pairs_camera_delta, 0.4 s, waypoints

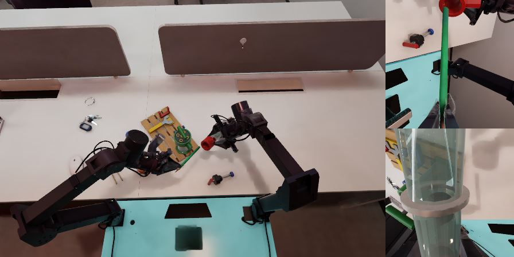R 80 45 890, -66 31 68, 52 85 11, 35. L -53 130 730, 82 23 53, 57 -48 -67, 6. Camera 968, -1 -48 -88

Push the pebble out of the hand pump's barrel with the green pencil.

R: rotation rx=-0.1 ry=+0.0 rz=+0.0 grip=-35 | L: position x=+41 y=-22 z=+38 rotation rx=-0.9 ry=+4.6 rz=+2.7 grip=-6
